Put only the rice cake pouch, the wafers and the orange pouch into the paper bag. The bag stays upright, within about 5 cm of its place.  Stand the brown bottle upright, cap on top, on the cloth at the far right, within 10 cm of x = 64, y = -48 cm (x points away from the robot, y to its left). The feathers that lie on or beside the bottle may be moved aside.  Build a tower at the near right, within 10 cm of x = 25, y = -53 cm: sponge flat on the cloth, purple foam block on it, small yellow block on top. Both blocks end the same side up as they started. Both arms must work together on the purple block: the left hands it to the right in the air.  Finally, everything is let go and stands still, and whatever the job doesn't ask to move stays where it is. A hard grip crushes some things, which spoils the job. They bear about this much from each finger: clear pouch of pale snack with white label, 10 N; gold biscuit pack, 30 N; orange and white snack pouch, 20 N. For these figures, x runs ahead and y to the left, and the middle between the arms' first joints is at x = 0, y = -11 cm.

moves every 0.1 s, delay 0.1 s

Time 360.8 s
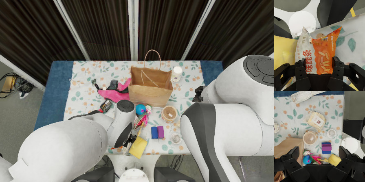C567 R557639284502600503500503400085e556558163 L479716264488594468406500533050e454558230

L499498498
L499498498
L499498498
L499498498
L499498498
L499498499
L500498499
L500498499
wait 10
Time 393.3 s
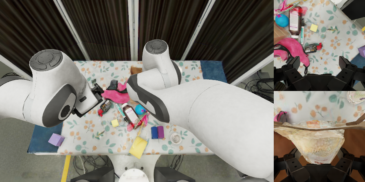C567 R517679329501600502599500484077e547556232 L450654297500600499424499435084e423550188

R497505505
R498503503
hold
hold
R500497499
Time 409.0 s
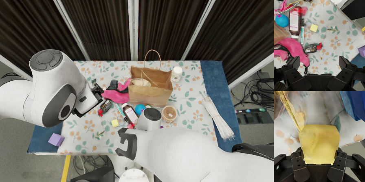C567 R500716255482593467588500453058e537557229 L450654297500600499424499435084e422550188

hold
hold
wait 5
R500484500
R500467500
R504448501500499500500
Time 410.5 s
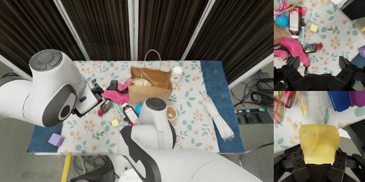C567 R507690257486592464592498460058e551550204 L450654297500600499424499435084e422550188

R547483504501495502500
R534495502500495502500
R533502503500493503500
R535506505500490502500
R540507506500488503500
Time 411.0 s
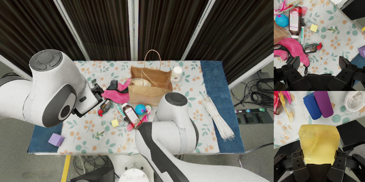C567 R523686258489593464594497465058e557549193 L450654297500600499424499435084e422550188

R531505505500491503500
R532507506500492503500
R534509506500491503500
R540511507500490503500
R531510506500492503500
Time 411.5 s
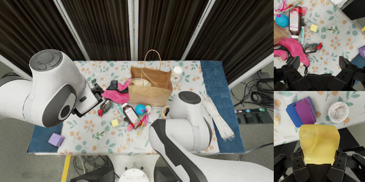C567 R538687259492593464596498474058e558549194 L450654297500600499424499435084e422550188

R532513507500492503500
R535515508500492502500
R540519510500491502500
R532518510500493502500
R533521511499493502500
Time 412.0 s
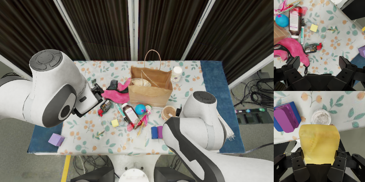C567 R552689259494593464598498480058e559549195 L450654297500600499424499435084e422550188

R536522511499492502500
R542523513499491502500
R534520513500492502500
R536520515500493502500
R538521516500492502500
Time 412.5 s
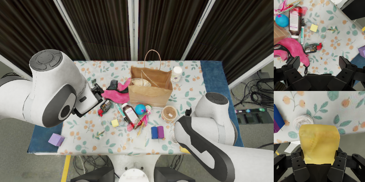C567 R564694260496593463599499486058e560549201 L450654297500600499424499435084e422550188

R544522516499491502500
R536520515499493502500
R539522515499492501500
R541523515499491501500
R546525515499491501500
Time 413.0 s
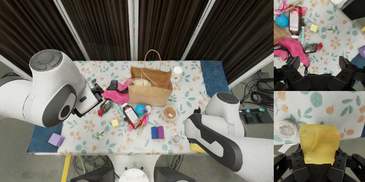C567 R579698262499593463600499494058e562550209 L450654297500600499424499435084e422550188

R536521513499493501500
R532526513499494501500
R526529512499494501500
R522529512499494501500
R517530510499495501500
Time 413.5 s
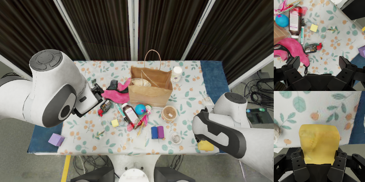C567 R587704263500593463600499498058e564551218 L450654297500600499424499435084e422550188

R513530510499496501500
R510529510499496501500
R508526509500496501500
R507523509500497501500
R506521509500497501500
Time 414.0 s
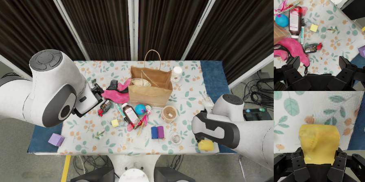C567 R589709263501593462600499499058e564553225 L450654297500600499424499435084e422550188

R506520510
R505521510
R505521510
R504519509
R504517509
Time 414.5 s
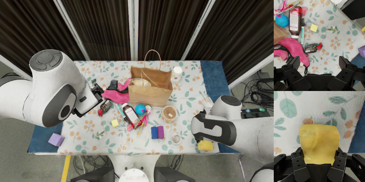C567 R590712263501592462600498499058e565554228 L450654297500600499424499435084e422550188

R504515510
R503513510501498502500
R503513510501498502500
R503513510501498502500
R502512507
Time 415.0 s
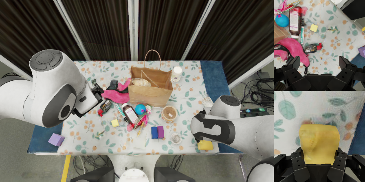C567 R590713265502593463600499501058e565555230 L450654297500600499424499435084e422550188

R501511504
R500508501
R499504499
hold
R499497499
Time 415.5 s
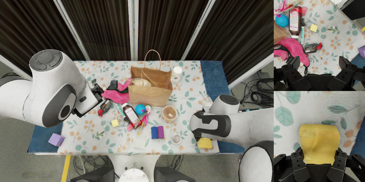C567 R591716266501593462600500502058e565557235 L450654297500600499424499435084e422550188

R499496499
R499496499
R499496499
R499496499
R499496499
R499496499
R498496499
R498497499
R498498498
R498498497
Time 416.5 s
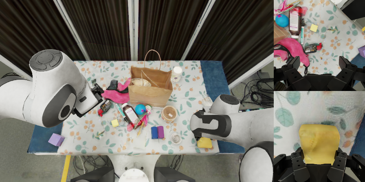C567 R591716266501593463600500501058e565557234 L450654297500600499424499435084e422550188

R499499497
R499500498
hold
R500500500499500500527
R501500500499500500527
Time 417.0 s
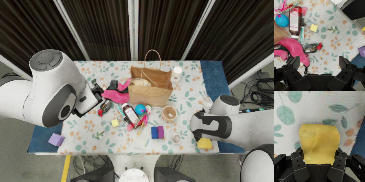C567 R590715265500593463600500501059e565557234 L450654297500600499424499435084e422550188

R501500500499500500525
R501500500499500500513
hold
hold
R501500502
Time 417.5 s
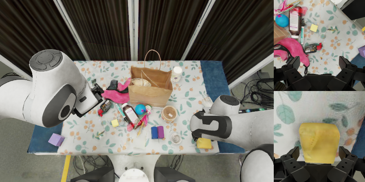C567 R590715265500593462600500501085e565557234 L450654297500600499424499435084e422550188

R501500502
R501500502
hold
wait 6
R500489503 L488508495499498498487
R500477506 L476515490497496495487
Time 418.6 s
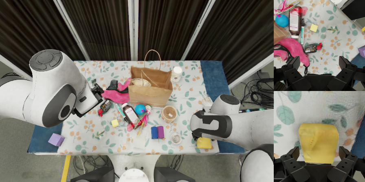C567 R590714265500592461600500501085e565556232 L449655296500600499425499434077e422550188

R500473507 L473517489496495494489
R499467509 L467520487496494492500
R498465508 L466521487496494492500
R498465506 L465523486496493491500
R498472504 L474518489498495493500
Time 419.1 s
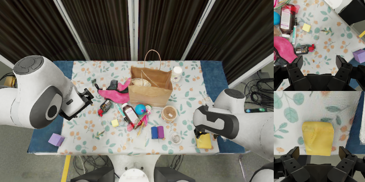C567 R591705268499592461600501500085e565554226 L438661292507599492429499429072e421551187

R499482502 L474519490498494492500
R499491500 L473520490497494492500
R499497499 L468522488496493491500
R500499498 L473519492497494493500
R500499498 L470521492496494493500
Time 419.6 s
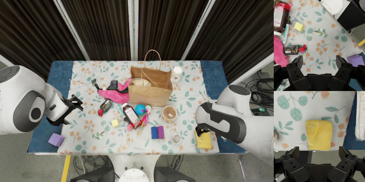C567 R590701269499592462600501500085e564552221 L426668286517598489435503424072e419551187

R500499497 L469524493495494494500
R500499497 L464528492494493493500
R500499497 L470525495495495495500
R500499498 L467527494494494495500
L465528494494494495500
